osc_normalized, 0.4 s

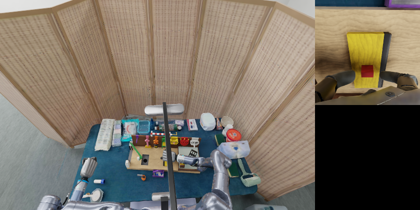R 426 -60 63, 27 -2 -96, 11 99 1, 40, tips -13 95 123, -23 134 135, -28 81 85, -45 82 78, -63 85 73. L 323 488 262, 51 48 -71, 82 -52 23, 62, tips -2 83 132, 13 138 149, 16 84 79, 34 90 74, 51 88 66. Camera -105 22 1252, 69 -2 -73, -5 -100 -2

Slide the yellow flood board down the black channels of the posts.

[0.014, 0.003, -0.055, 0.000, 0.000, 0.000, 0.29, 0.000, 0.000, 0.000, 0.000, 0.000, 0.000, 0.000, 0.000, 0.000, 0.000, 0.000, 0.000, 0.000, 0.000, 0.000, 0.000, 0.000, 0.000, 0.000, 0.000, 0.000, -0.34, 0.000, 0.000, 0.000, 0.000, 0.000, 0.000, 0.000, 0.000, 0.000, 0.000, 0.000, 0.000, 0.000, 0.000, 0.000]
